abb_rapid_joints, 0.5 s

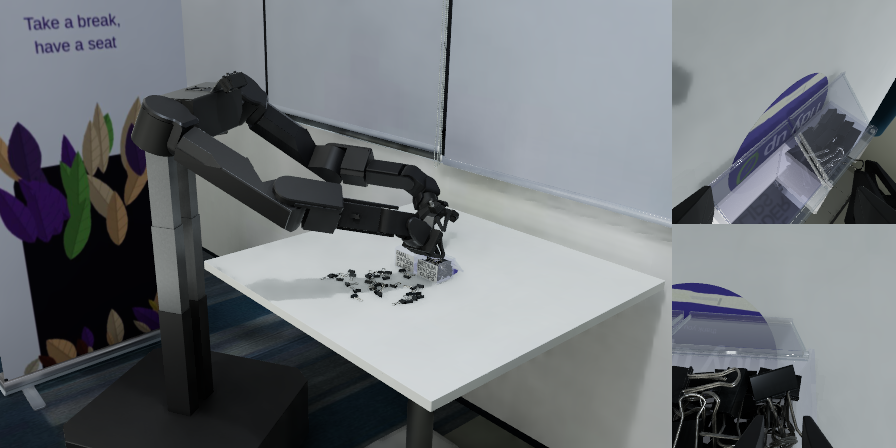R joints -64 0 70 -32 -45 27 24, 647 73 76, 44 60 -67, 86 -49 12, 16. L joints 45 -29 -29 49 113 35 -58, 598 263 58, 40 -72 -56, 62 -24 75, 60. Camera 987 -1670 802, -32 88 -34, 94 34 0
T_ROB_R: MoveAbsJ [-63.7,0.5,70.4,-32.0,-45.2,27.4,24.0], vmax, fine, tool0;
T_ROB_R: g_MoveTo 15.5;
T_ROB_L: MoveAbsJ [45.0,-29.4,-28.6,49.4,113.1,35.2,-58.1], vmax, fine, tool0;
T_ROB_L: g_MoveTo 60.3;

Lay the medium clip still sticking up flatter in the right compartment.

T_ROB_R: MoveAbsJ [-63.4,0.5,70.4,-31.5,-45.2,27.7,23.5], vmax, fine, tool0;
T_ROB_R: g_MoveTo 16.4;
T_ROB_L: g_MoveTo 60.5;
